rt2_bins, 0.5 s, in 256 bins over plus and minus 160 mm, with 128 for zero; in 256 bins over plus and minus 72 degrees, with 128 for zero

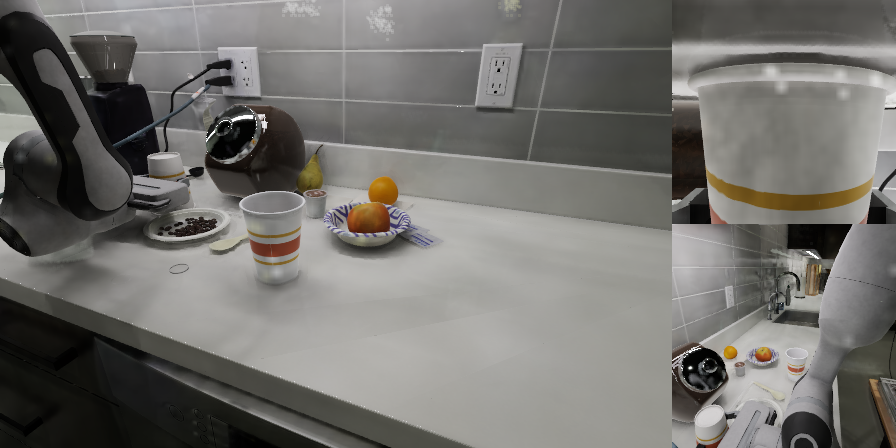R 582 275 65, 100 0 1, 0 100 -1, 72. Camera 52 -349 296, 83 38 -41, 42 -91 0

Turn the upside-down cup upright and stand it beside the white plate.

0 128 128 129 128 128 128 18
